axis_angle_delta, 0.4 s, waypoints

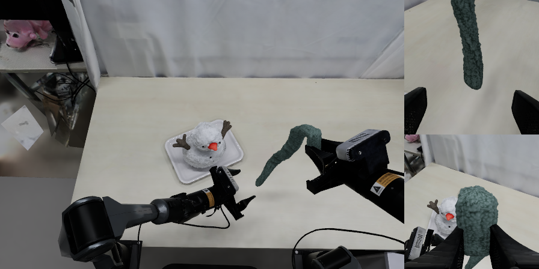R 197 -179 464, 73 45 -51, 53 -85 0, 21. L 208 -72 162, 45 -78 -44, -88 -48 -3, 81. Camera -44 40 958, 47 2 -88, 4 -100 0

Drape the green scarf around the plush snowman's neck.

right position: -0.1 -0.3 0.8; rotation: 0.48 -0.72 -0.51 1.5; gripper: 0.0
left position: 0.0 -0.4 0.3; rotation: -0.95 -0.31 -0.04 0.9; gripper: 8.0
